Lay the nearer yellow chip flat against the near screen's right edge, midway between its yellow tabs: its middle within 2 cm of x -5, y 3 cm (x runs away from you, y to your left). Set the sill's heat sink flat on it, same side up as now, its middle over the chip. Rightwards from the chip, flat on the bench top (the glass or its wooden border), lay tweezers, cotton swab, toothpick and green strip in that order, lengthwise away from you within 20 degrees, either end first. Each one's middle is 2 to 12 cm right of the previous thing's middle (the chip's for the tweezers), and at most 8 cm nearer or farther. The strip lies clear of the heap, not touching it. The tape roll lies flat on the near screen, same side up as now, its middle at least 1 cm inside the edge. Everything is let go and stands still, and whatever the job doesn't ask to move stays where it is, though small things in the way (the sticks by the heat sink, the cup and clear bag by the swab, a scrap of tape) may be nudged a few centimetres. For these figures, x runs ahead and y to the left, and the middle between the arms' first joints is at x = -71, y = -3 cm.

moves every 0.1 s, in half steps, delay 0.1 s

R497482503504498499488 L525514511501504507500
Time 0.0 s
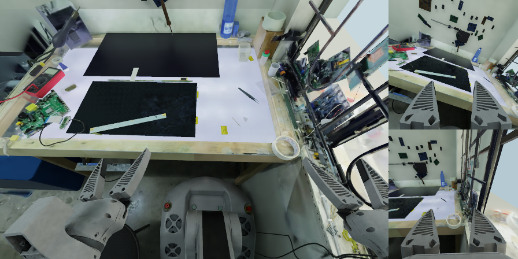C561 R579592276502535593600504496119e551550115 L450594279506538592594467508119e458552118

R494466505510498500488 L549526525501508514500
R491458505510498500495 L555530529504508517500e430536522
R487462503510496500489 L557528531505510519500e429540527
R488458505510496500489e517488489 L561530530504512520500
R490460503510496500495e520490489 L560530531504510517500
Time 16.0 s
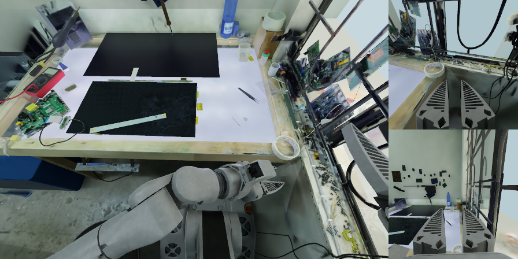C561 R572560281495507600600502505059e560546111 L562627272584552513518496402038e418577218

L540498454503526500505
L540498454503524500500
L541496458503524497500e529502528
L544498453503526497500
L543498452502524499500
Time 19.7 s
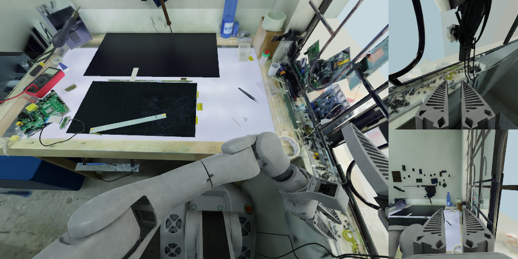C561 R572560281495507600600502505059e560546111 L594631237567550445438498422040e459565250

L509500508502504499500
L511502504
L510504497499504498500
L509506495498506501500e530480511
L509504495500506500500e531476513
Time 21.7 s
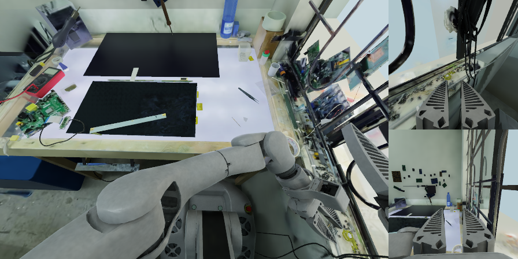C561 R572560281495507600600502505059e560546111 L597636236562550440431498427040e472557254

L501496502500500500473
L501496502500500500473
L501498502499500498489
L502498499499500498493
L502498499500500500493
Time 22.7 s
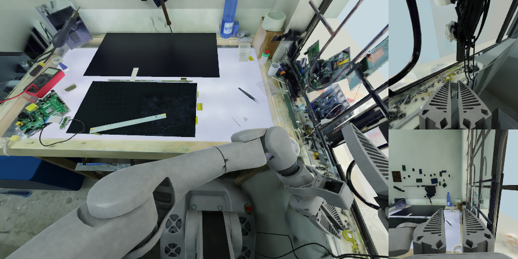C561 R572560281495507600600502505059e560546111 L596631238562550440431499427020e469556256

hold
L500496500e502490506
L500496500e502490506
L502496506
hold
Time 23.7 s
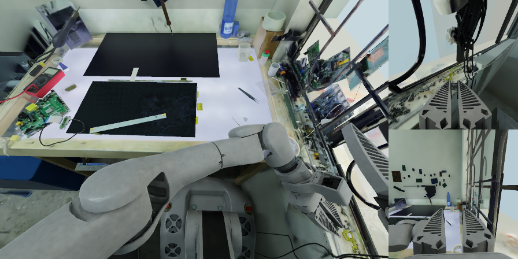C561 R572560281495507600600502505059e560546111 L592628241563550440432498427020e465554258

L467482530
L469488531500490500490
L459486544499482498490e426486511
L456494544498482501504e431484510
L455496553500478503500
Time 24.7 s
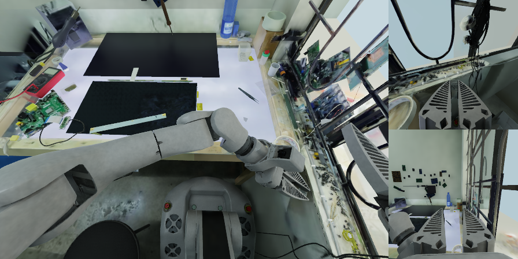C561 R572560281495507600600502505059e560546111 L573623265579550464459499409020e435551257

L461504537498476501490
L457502548498470501504
L462504536500476503500
L460506533497476503500e454508466
L457500546498470501490e448510460
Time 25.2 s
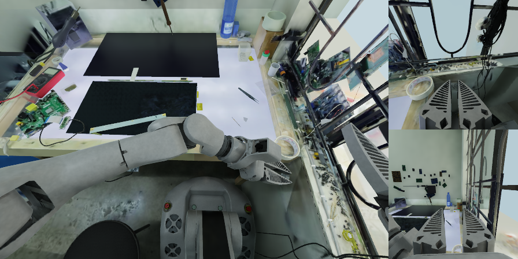C561 R572560281495507600600502505059e560546111 L565621276585549483481500402020e421551251

L462510529497478503490
L462510529497478503504
L457504548498470501500
L464506532498476501500
L463510531498476501490
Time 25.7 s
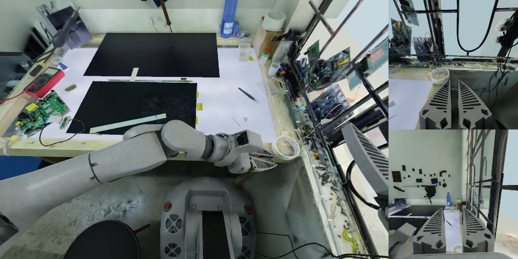C561 R572560281495507600600502505059e560546111 L555622287587550503504499400020e411551243

L457506546498472501490
L464508532498478501504
L464508532498478501500
L458508543497470500490
L464510532498476501490e484510472
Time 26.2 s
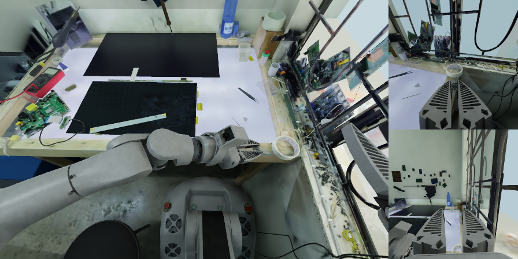C561 R572560281495507600600502505059e560546111 L545621300584549524529499404020e405551237

L466512528497478503504
L461512540498472501500
L467510530498478501500
L467512530497478500490
L459510544497472500490
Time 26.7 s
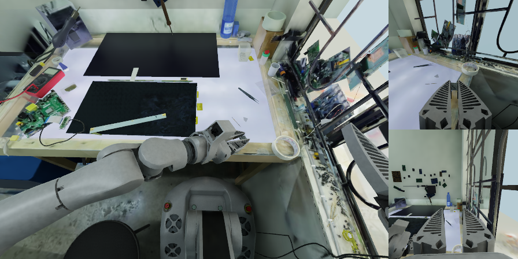C561 R572560281495507600600502505059e560546111 L536623310576549542549499413020e403553232

L469508531498478501504
L470510530498478501500
L462510542498472501500e505526481
L471510531497478500490e506524482
L475518523496478498490
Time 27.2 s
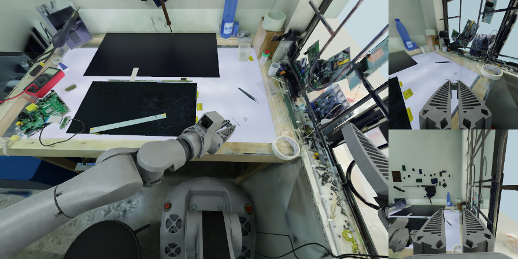C561 R572560281495507600600502505059e560546111 L527623321565550558567499426020e403557229

L462516542498470501504
L470512533498478501500
L471512531497478500500
L459514547499470498490
L473514533499478498490
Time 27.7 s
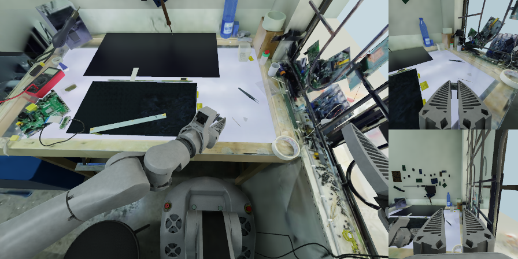C561 R572560281495507600600502505059e560546111 L517626332548550572583499445020e406562227

L474512534499478498504
L463510549500470500500
L472508536499478498500
L475508536499478498490
L464510545500472500490e540534498
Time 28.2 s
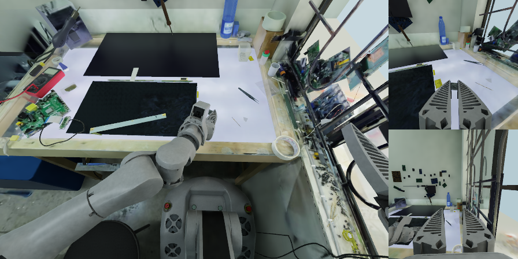C561 R572560281495507600600502505059e560546111 L508628342532550581593499464020e413568227

L474506537499478498504e538532499
L482514525497482500500
L481514524498482501500
L485508523500484500490
L487500521502488499490
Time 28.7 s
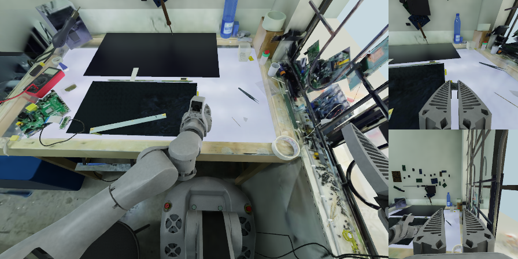C561 R572560281495507600600502505059e560546111 L502631349517551584598498481020e420574228

L487498519501490502504
L492498512501494502500
L498502507e512514490
L498508504501500502490e511514485
L506522495
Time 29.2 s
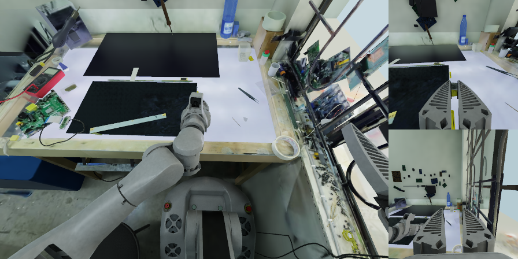C561 R572560281495507600600502505059e560546111 L500631352513550586599498486020e424575228

L503518497498502501504
L500514500
L501510502
L502506499500500500514
L503502500500500500514e504508492
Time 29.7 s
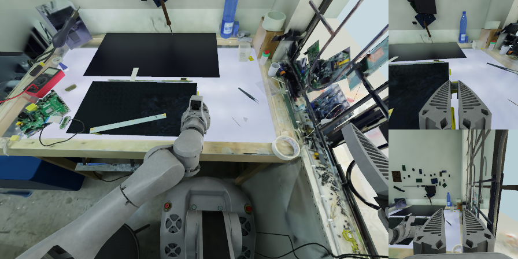C561 R572560281495507600600502505059e560546111 L499634352513550585599498486024e425577227

L503500500500500500509
L505504496
L502504496
L500502497
hold
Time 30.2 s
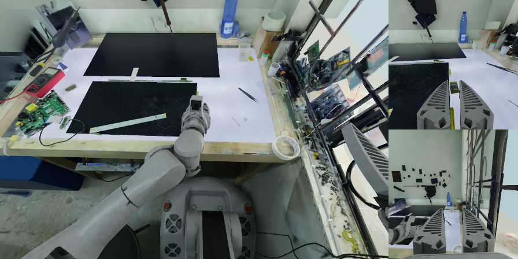C561 R572560281495507600600502505059e560546111 L500634352513550585599498486032e425577227

hold
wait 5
L510482490500504500505
L517462480500506500505
L534470469498510501524
L551484461498516501523
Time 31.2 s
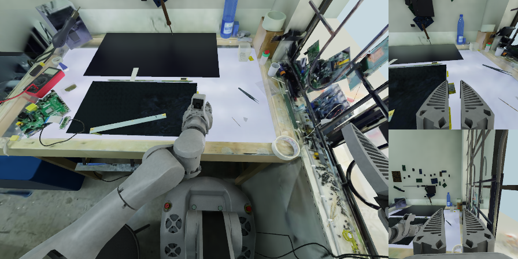C561 R572560281495507600600502505059e560546111 L504628349517550585598499482046e424577226

L558492454496518501512e503508487
L535496471497512500500e505510488
L540496470498512501522
L550492464498516501522
L561488457498518501511
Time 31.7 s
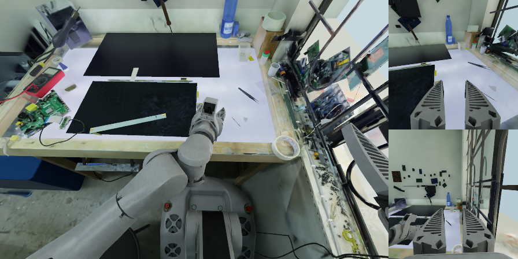C561 R572560281495507600600502505059e560546111 L516626340527552581595499468077e424578225

L536492475498510501500
L540494473497512500522
L553492464497516500522
L562490456497518500511e511504501
L538494474498512501500e509506498
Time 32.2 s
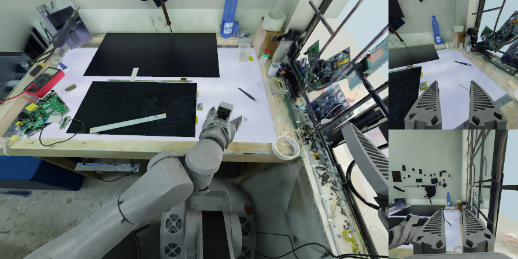C561 R572560281495507600600502505059e560546111 L528623332537553576590499456099e425578226

L538496474498512501520
L550496464498516501520
L562492456498518501511
L538494477498510501500
L539496475497512500500
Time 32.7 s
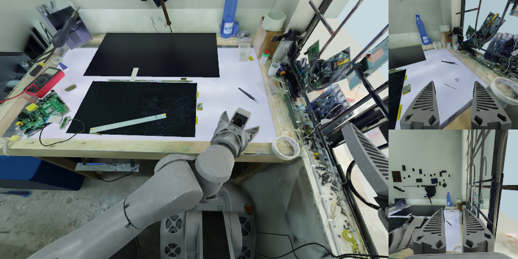C561 R572560281495507600600502505059e560546111 L539622325545555571585500447119e427578227

L555500463497518500500
L564498455497520500500
L536496475500510500500
L539498475498510501500e517504504
L553502464498516501500
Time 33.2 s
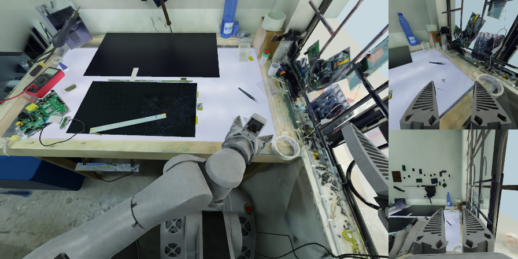C561 R572560281495507600600502505059e560546111 L550622317553556564577500436119e430577230

L562506456498520501500
L533504480498510501500
L533504480498510501500
L549508468498516501500
L553508464498516501500
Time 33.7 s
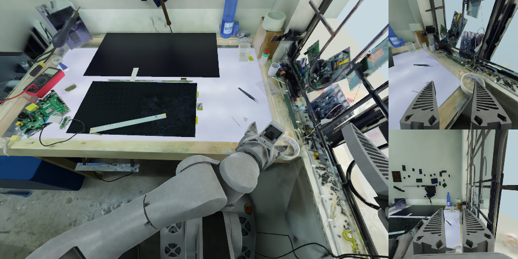C561 R572560281495507600600502505059e560546111 L564623307561557554567499426119e434577233

L533502480498510501500
L530504483498508501500
L530506480498510501500e518502506
L527506483498508501500
L520506486498506501500
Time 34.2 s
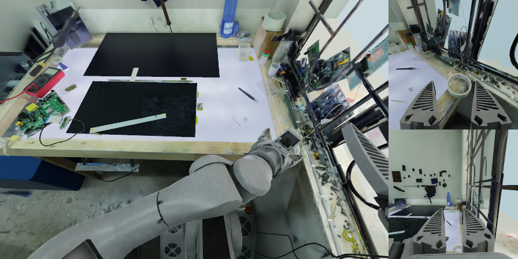C561 R572560281495507600600502505059e560546111 L572624302566558548561498420119e438576236

L517506486498506501500
L514504491
L511504494501504502500
L509506495
L506504498
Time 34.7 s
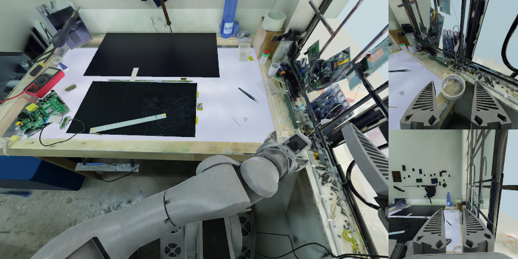C561 R572560281495507600600502505059e560546111 L576624299567559546557499418119e440576237

L509502495500502500500
L510504497
L506502501500502500500
hold
hold
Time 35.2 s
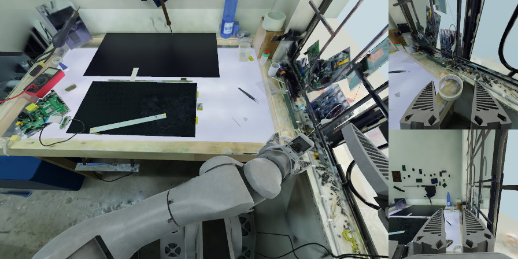C561 R572560281495507600600502505059e560546111 L577625298568559544556499417119e441576237

hold
hold
hold
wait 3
L509514521
L519528542
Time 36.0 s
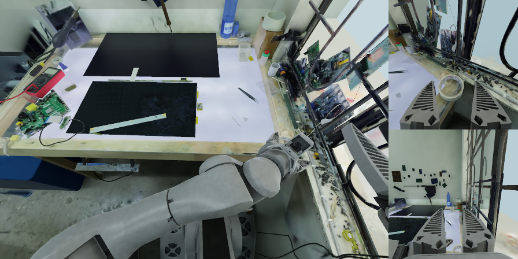C561 R572560281495507600600502505059e560546111 L578626299568559544555498417119e442576238

L516532536
L512532518
L508524506
L505514506
L504504505500500500467
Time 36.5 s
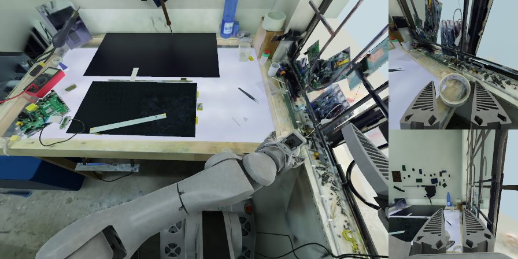C561 R572560281495507600600502505059e560546111 L581634304568559544556498417119e445575240

L503500503500500500467
L501498502500500500485
L500498500500500500487
L500498500500500500487
L500498500500500500487
L500462500
L502426499
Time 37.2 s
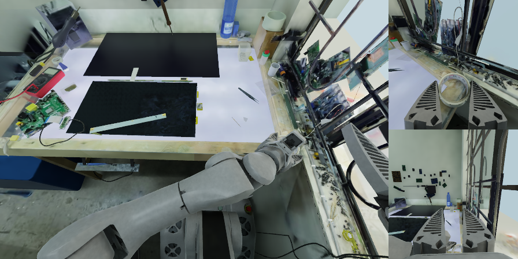C561 R572560281495507600600502505059e560546111 L580632304567559544556498417099e445574240

L504444499
L503482497
hold
hold
hold
hold
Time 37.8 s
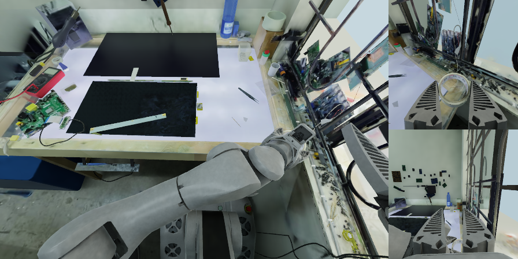C561 R572560281495507600600502505059e560546111 L581625304568559544556498417099e444573241

hold
L473500514500498500490
L447498531500496500490
L434502536500494500490
L457504520
L458504522500496500490
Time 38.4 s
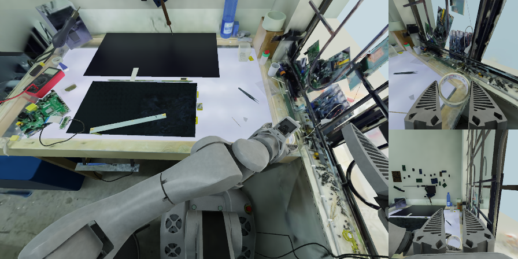C561 R572560281495507600600502505059e560546111 L570624311566559547559499419099e438572241

L449498529500496500490
L437498537500494500490
L457500523e474500488
L458502522499496498490
L446506526
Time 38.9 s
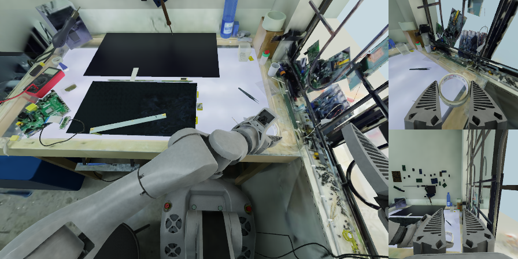C561 R572560281495507600600502505059e560546111 L559623318564559549562498421099e430571239

L434504536500494500490
L455500524
L460502520500496500490
L448500528
L437498537500494500490
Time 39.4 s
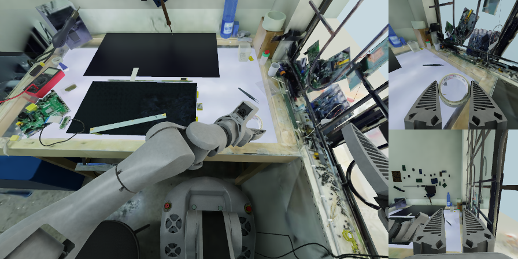C561 R572560281495507600600502505059e560546111 L545624325562559552565499424099e423568237

L455500527e480496488
L458504524499496498490
L445508530500496500490
L431506539501494502490
L452506527
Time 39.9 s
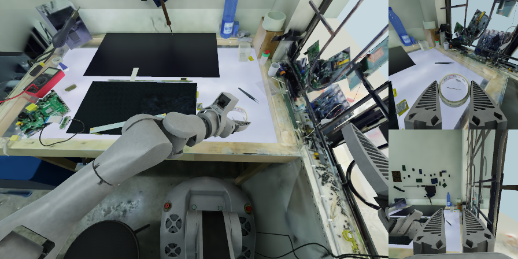C561 R572560281495507600600502505059e560546111 L532623333560559554568499427099e416565235

L452506527500496500490
L443504534500494500490
L432504540500492500490
L455504524
L454506525499496498490
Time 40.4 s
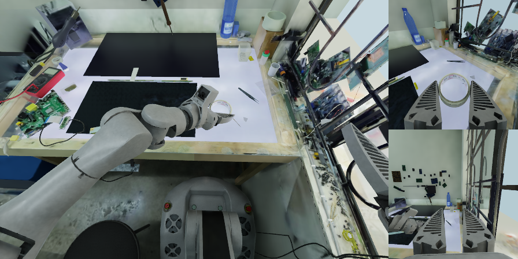C561 R572560281495507600600502505059e560546111 L519623341557559557571499430099e411562234

L445506530499496498490
L432504540500494500490e487494490
L453502528e494500492
L455510521498496501490
L445510530498494501490
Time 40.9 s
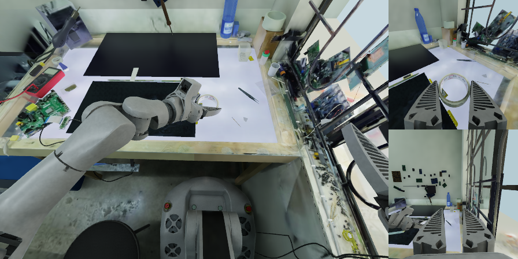C561 R572560281495507600600502505059e560546111 L507624347556559558573498432099e408560233

L431504542501492502490
L452502530
L450502531503496500490
L440500537502494499490
L429502543501494502490
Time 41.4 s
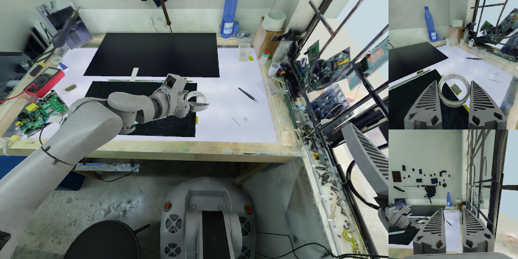C561 R572560281495507600600502505059e560546111 L493625355553559561577497436099e406557233

L452502530
L453502528501496502490
L453506528500494500490
L452506530
L461502525
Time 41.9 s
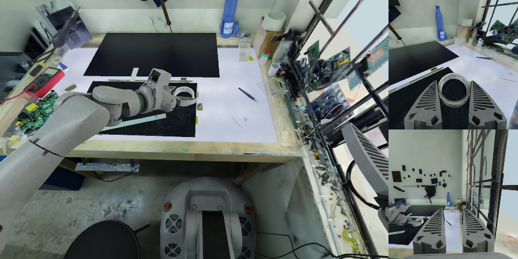C561 R572560281495507600600502505059e560546111 L482626362551559563579497439099e405555233

L474512516
L486520509e507514496
L494522502e509516495
L500518497
L499516498
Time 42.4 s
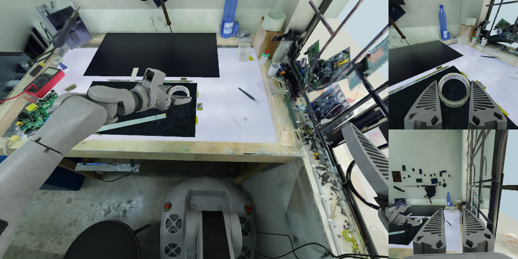C561 R572560281495507600600502505059e560546111 L479628364550559563579498439099e406556234

L499516498
L499516498
L499516498
L499516498
L499516498
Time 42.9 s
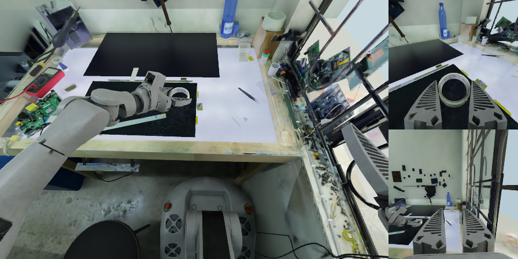C561 R572560281495507600600502505059e560546111 L479631364550559563580498439099e407557234

L499512498501500502521
L499508498501500502521
L500504500501500502515
hold
hold
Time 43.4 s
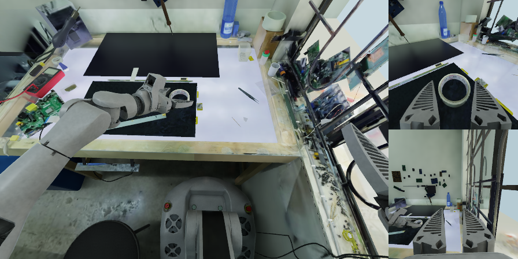C561 R572560281495507600600502505059e560547111 L478632364550559564580498440119e407557234

hold
hold
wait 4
R497520521497500500500 L499486498
R493542542493500501500 L497472497
R491548552492500499500 L493466495
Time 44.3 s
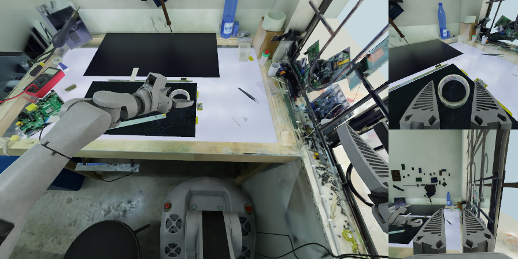C561 R572565284495511599600502504059e561552115 L479629364550558564579499439119e406556233

R491546555493500498500 L488466489
R492546556494500499500 L486464483
R492544556494500499500 L485466481
R492544556493500498500 L480464475
R493544558493500498500 L476460471
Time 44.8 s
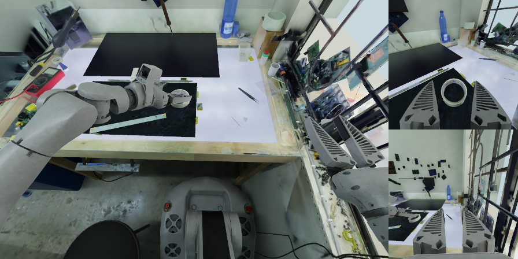C561 R569579297495518598600502504059e564570128 L476619361550558564579499439119e401553229

R493544558493500498500 L475462466
R493542558493500498500 L474464465
R493542558494500499500 L474464465
R493542558494502499500 L475464466
R494542559493502498500 L485482476e489496480
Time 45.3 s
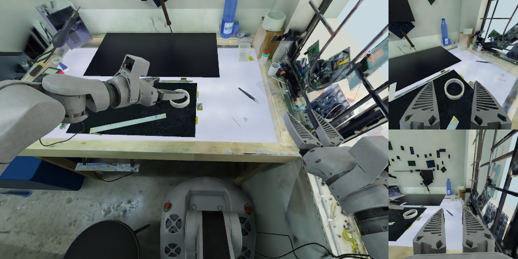C561 R567591310495525597600502504059e565583145 L470607354550558565580499439119e395549223

R494540562492500499500 L493500488e498506491
R494538562492500499500 L501510492
R491536562492500499500 L500504497
R491536562492502499500
R493536563492502499500
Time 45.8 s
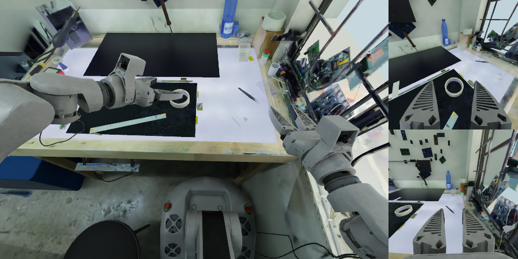C561 R565603325496534594600502504059e564590163 L470607353550558564580499439119e394548222

R493536563492500499500
R492534566492500499500
R492532566492502499500
R492532566492502499500
R491532564492500499500
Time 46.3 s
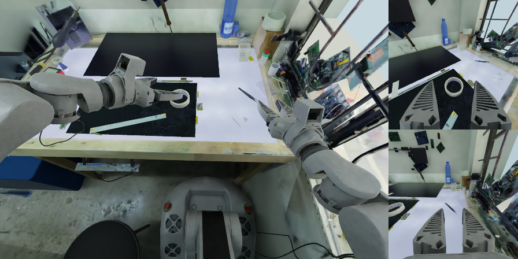C561 R562614340496542591600502503059e562593181 L470607352550559564579499439119e394548222

R492532566492500499500
R491532567492500499500
R491530567492502499500
R491528562492502499500
R493514542
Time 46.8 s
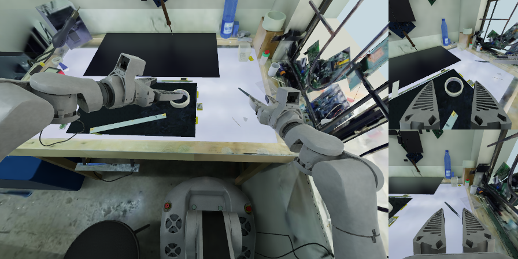C561 R560624355497550587600502502059e560592198 L470607352550559564580499439119e394548222

R495510535496500498500
R496512532
R496512532497500500500
R497508528497500500500
R496502524
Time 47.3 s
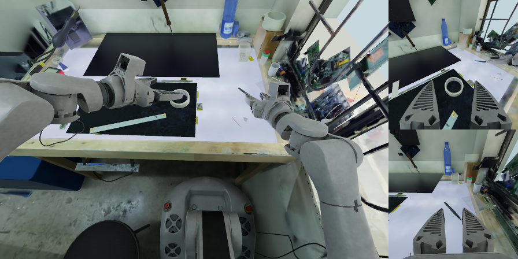C561 R559629361497553585600502502059e558590207 L470607352550559564580499439119e394548222

R495500519497500500500
R496500517
R496500514
R497502513
R497500513
